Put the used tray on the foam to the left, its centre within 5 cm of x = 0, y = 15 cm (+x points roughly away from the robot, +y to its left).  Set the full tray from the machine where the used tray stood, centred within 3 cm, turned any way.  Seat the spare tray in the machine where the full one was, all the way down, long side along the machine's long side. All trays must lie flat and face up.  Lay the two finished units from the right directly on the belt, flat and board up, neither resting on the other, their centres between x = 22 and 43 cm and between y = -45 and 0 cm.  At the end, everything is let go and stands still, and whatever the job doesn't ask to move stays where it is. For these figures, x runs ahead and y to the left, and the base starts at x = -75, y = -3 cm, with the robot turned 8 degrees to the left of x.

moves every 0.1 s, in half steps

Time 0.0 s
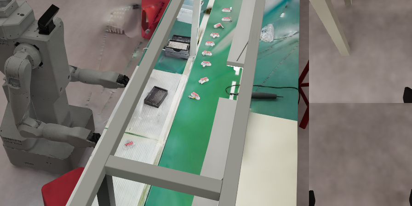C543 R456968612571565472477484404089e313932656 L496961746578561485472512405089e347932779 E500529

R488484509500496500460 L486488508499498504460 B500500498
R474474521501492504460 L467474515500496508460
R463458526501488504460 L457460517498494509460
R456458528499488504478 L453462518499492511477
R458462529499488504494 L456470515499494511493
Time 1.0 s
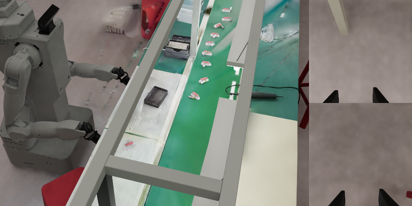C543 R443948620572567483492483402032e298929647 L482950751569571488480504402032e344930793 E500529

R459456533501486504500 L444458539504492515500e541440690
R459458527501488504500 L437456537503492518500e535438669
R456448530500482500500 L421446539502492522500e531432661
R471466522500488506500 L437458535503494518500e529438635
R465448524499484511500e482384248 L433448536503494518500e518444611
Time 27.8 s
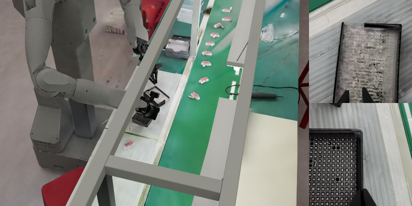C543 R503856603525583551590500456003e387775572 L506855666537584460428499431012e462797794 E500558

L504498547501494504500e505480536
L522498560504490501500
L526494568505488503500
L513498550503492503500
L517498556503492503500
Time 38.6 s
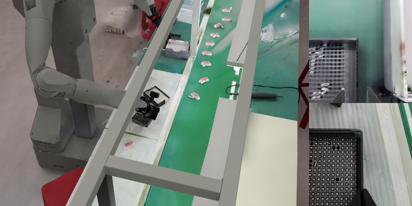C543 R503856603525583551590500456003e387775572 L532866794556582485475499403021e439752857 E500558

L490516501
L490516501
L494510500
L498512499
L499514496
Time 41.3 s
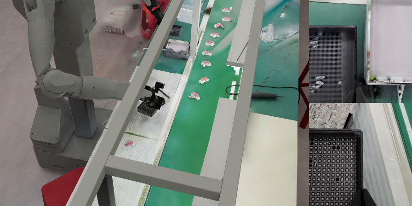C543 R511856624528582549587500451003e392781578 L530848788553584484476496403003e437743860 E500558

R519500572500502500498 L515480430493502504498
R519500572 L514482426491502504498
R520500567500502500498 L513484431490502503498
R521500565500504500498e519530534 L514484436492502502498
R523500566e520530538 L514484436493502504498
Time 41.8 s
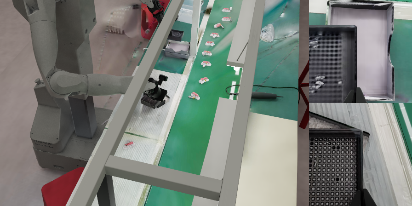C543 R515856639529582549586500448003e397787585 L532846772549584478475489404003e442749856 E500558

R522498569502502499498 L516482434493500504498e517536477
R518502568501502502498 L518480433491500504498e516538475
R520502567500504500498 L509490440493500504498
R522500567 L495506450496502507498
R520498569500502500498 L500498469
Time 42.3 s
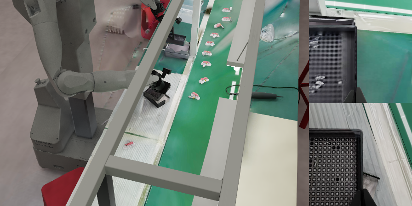C543 R520858655530582548584501446003e403793593 L535844757546585473475483405003e446757851 E500558

R520498567 L501494487
R525496564500504500498 L504490499
R527496563 L505488505
R527496563499504498498 L505490505
R525496564 L504492501
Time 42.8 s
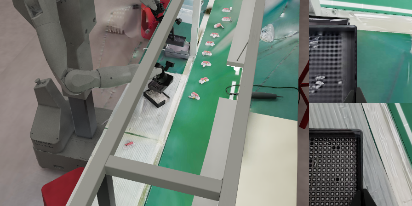C543 R524858671532582548582501443003e409798602 L535844757546584473475483405003e447758850 E500558

R523498564500502500498 L502496499
R523496566500504500498
R525500564
R523504564
R517522549500502500498
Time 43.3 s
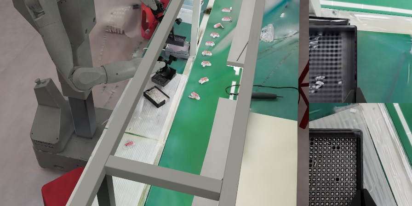C543 R529859685533582547581501441003e414801612 L535844757546584473475483405003e447758850 E500558

R514534531
R506534517
R502528508
R502526499
R501526498
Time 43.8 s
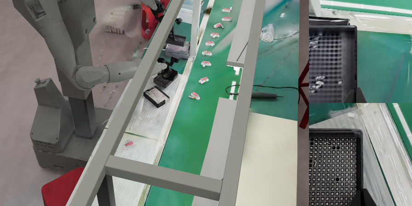C543 R532865688534582547580501441003e416803617 L535844757546584473475483405003e447758850 E500558

R499524498
R497520503
R499512504
R500510506
R501512504
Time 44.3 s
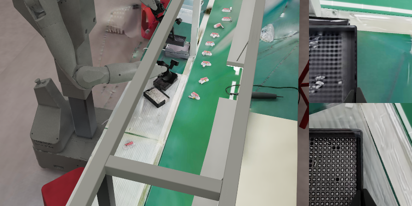C543 R532870688533582547580501440003e416804619 L535844757546584473475483405003e447758850 E500558

R501514502
R499510502
R498506501
R498504501
R498504501
hold
R499502502500500500523 L511504501497502505498
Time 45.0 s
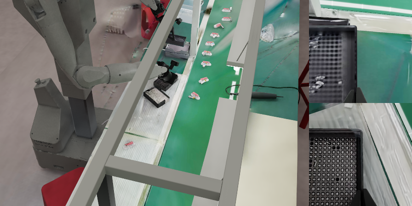C543 R532871688534582547580501441005e416804619 L535844757545585472475482405003e447758850 E500558

R498502501500500500523 L521512503496504509498
R498476501498500501517 L531518508498502507498
R498450499 L527518501497502505498
R492438484499502498515 L517514502
R484442463499504498515 L514510507502502499498
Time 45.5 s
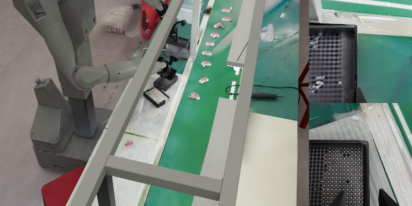C543 R531862689535581547581500441035e415803616 L541848759540586470474479406003e449760848 E500558

R474470439498506501508 L513512509505500495498
R466494432499506502500 L510516508504500493498
R458510434499506504500 L504520501506498490498
R455514437499506504500 L498524501510498489498
R459508438499506502500 L496526499511498487498
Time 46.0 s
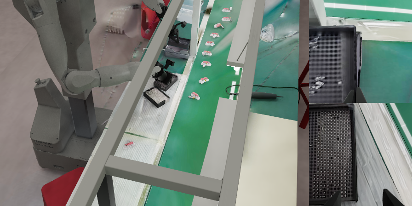C543 R524860674536582545578500437039e406802606 L542851758546585473473485405003e449762846 E500558

R465504437498508501500 L494526500511498487498
R464504435498508501500 L494524500512498489498
R461508436499506502500 L493524498510498491498
R459508438499506502500 L493524498511498493498
R463506437498506501500 L493524498511500495498
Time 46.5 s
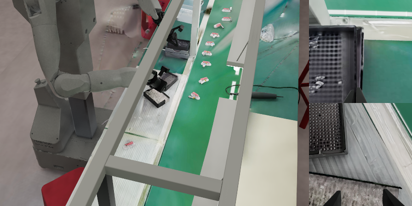C543 R516860659539582542574500432039e395799598 L542856758554582481473496404003e449766844 E500558

R464506439500506500500 L493524498509500496498
R461508438501506502500 L496522499505500497498
R461508436499506502500e459474461 L496514499
R461506438498506501500 L498508501
R464502435498506501500 L496504501
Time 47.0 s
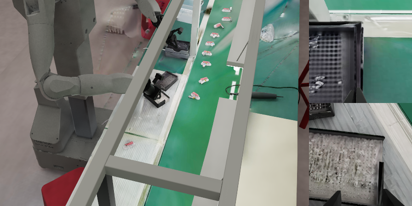C543 R508861645541582541570500429039e385795589 L541859757555582484473500404003e450768843 E500558

R461506438499506502500 L496504501
R459506438499506502500 L496506501
R462506440498506501500 L496506501
R461506438498506501500 L496504501
R461506438499506502500 L496504501
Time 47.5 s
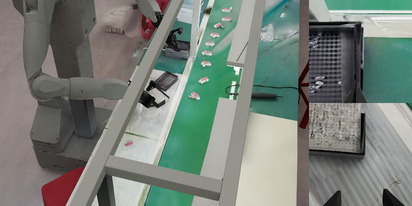C543 R500862631543582538567500425039e375790583 L541859757555582484473500404003e450768843 E500558

R461506438499506502500 L496506501
R463504437500506500500 L496506501
R462504440500506500500 L496504501
R460506440499506502500 L496504501
R460506440499506502500 L496504501
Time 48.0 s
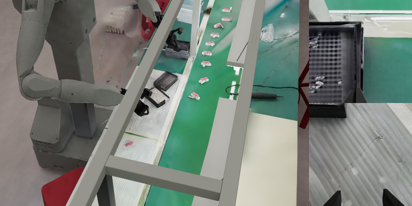C543 R492863616545582536563500422039e367784578 L541859757555582484473500404003e450768843 E500558

R462504440499506502500 L496506501
R461506438499506502500 L496506501
R461506438498506501500 L498504501
R461506438498506501500 L498504501
R461508436499508502500 L498504501
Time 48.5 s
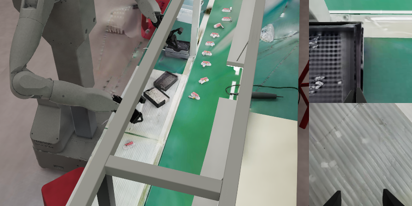C543 R485863603547581534559500419039e359777573 L541859757555582484473500404003e450768843 E500558

R460508434499508502500e468474490
R461506436499506502500
R457508439499506502500
R456510441499506504500
R457508439499506502500
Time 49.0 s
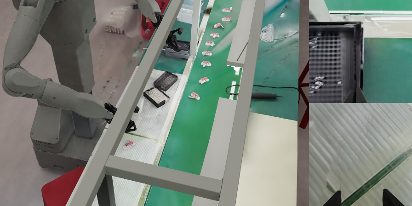C543 R476865589549581532555500416039e353771570 L541859757556582484473500404003e450768843 E500558

R463504435499506502500
R463504435499506502500
R464504441499506502500
R473504461
R477504469
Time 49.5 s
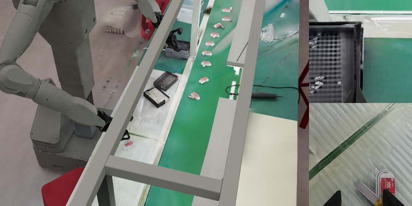C543 R470865576549582529551499414039e350765567 L541859757556582484473500404003e450768843 E500558

R482500472500502500500
R482500470
R481502474499504502500
R486500477
R493498487
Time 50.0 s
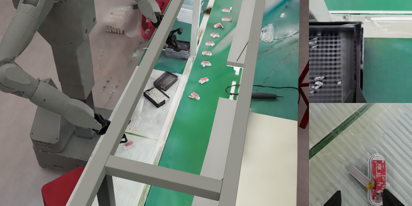C543 R467866571550582528550500413039e349762567 L541859757556582484473500404003e450768843 E500558

R493500487
R492498486
R489498482500502500500
R489498482e492498502
R493500487e495500503
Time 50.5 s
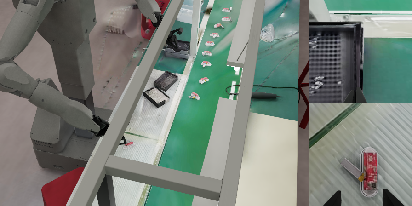C543 R466865567551581528549499413039e348762566 L541859757556582484473500404003e450768843 E500558

R493504496
R492506502
hold
hold
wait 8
R514504505 L498498501500500500518
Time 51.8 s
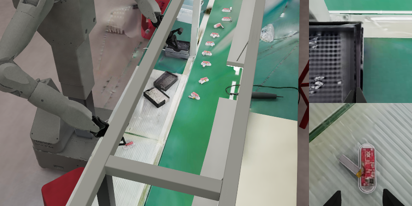C543 R465866567550582527549499413039e348763567 L541859757556582484473500404004e450768843 E500558

R530512511 L498498501500500500518
R542518518 L500472500500500500514
R555514521 L499446498
R543510514 L488436501
R527506509 L483436506
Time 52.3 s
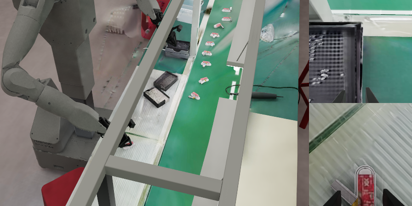C543 R473871571551582528549500413039e352771571 L539853758555582485474500404019e449765845 E500558

R514504507 L479450507
R509504502 L479460506
R508500500 L485472500
R508500500 L485478500
R505504503 L486482502
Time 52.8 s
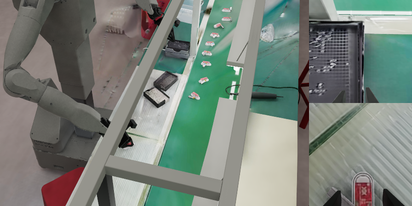C543 R474872570550582527548500412039e354773572 L536846759555582485473500404019e447760849 E500558

R503504503 L484482502
R503502503 L486482502
R505500503 L486484502
R504502501 L485484500
R505502503 L485484500
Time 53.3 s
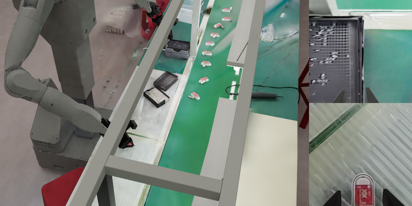C543 R475873571550582527548500412039e355774572 L533844760555582485473500404019e445758851 E500558

R502500501500500500461 L491488498
R501500502500500500461 L496490499
R501498502500500500477 L499492496
R501498502500500500486 L499492496
R501498502500500500486 L499492496
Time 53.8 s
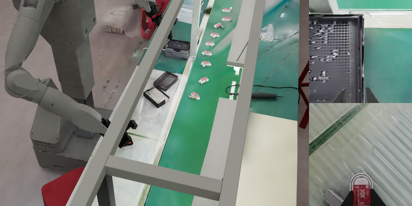C543 R475874571550582528549500413015e355775572 L532844761555582485473500404019e445757852 E500558

R501500502500500500486 L499492496
L497494497
L499494498
L499494498
L500496500
L500496500
L500496500
L500496500
L500496500
L499496498
L499496498
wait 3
R500470500
R502444499
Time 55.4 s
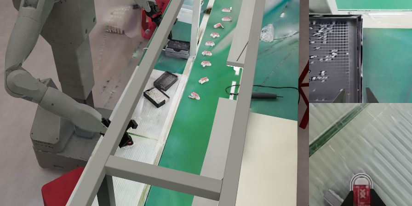C543 R475872572550582528549500413015e355775572 L532843760555582485473500404019e445757852 E500558

R525440493500504500490
R548446479500506500490
R561470482500508500490
R574478491501506496490
R575488493501506498490
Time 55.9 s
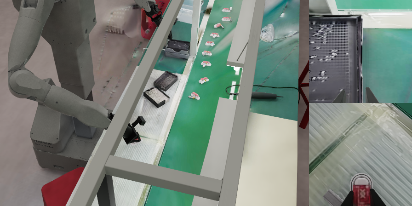C543 R486865569551582525544500410015e361776572 L532843760555582485473500404019e445757852 E500558

R570492490502506499490
R574486489499508498490
R576484489499508496490
R573484487501508496490
R573486487501508498490
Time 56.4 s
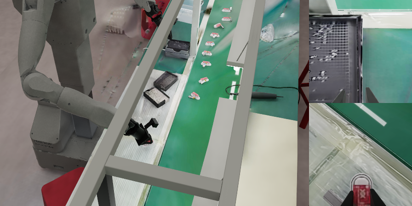C543 R502866566552582521538500407015e374783577 L532843760555582485473500404019e445757852 E500558

R571488488501506498490
R572486490501506498490
R573486487501508498490
R571486488499508498490
R572486490499506498490
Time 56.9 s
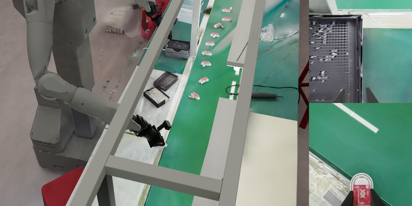C543 R517866563553582518533500405015e389787582 L532843760555582485473500404019e445757852 E500558

R572486490501506498490e570510531
R573484487501508498490e573506533
R572488491501508498490
R572486491501508498490
R574486489501508498490
